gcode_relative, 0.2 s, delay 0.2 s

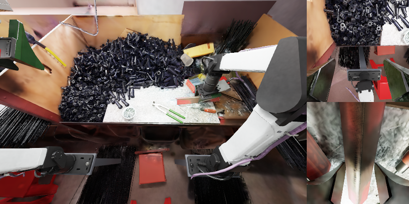R 343 -332 16, 1 -21 -98, -99 -14 2, 51. L 272 348 309, 46 -3 -89, -2 -100 2, 87. Camera 20 -63 505, 52 1 -86, 1 -100 -1

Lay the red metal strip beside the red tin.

T1 G91 G1 X-0.2 Y-0.7 Z-0.7 A0.1 B0.1 C-0.1 S9.3
